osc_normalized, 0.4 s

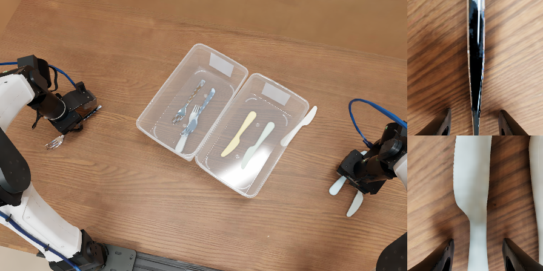R 337 -368 13, -1 1 -100, -53 -85 -1, 41. L 332 434 14, -1 -2 -100, -55 -83 2, 40. Camera 148 2 748, 29 6 -95, 20 -98 0

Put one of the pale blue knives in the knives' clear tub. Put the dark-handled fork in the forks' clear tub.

[0.012, 0.010, 0.076, -0.012, -0.017, -0.001, 1.00, 0.015, -0.008, 0.087, 0.009, -0.006, 0.000, 1.00]
